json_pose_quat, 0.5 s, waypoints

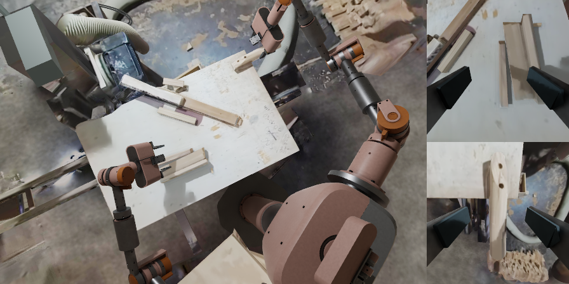R 502 -540 152, 8 16 -98, 88 -48 0, 77. L 554 49 174, -20 -48 -85, -78 60 -16, 78. Camera 339 37 1275, 8 -13 -99, -83 -56 0
{"right": {"position": [0.502, -0.540, 0.152], "rotation": [0.047, -0.857, -0.507, -0.075], "gripper": 0.077}, "left": {"position": [0.554, 0.049, 0.174], "rotation": [0.199, 0.407, -0.873, 0.182], "gripper": 0.078}}

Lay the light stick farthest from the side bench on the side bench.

{"right": {"position": [0.500, -0.540, 0.148], "rotation": [0.048, -0.858, -0.507, -0.071], "gripper": 0.078}, "left": {"position": [0.562, 0.043, 0.170], "rotation": [0.185, 0.414, -0.873, 0.179], "gripper": 0.077}}
